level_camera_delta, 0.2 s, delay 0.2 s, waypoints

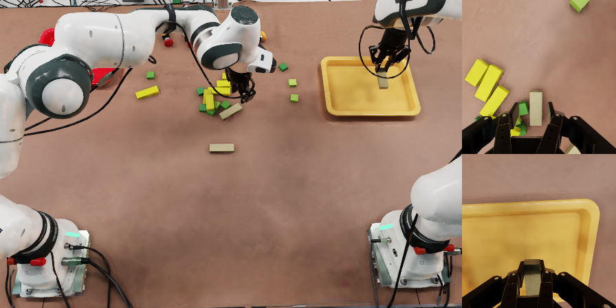R 527 932 751, 3 98 -20, 100 -4 -3, 29. L 17 936 642, -1 100 1, 57 1 -82, 50. Camera 1016, -1 91 41, 100 1 0

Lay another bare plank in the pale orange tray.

R532499509498498504471 L497498498500501500499
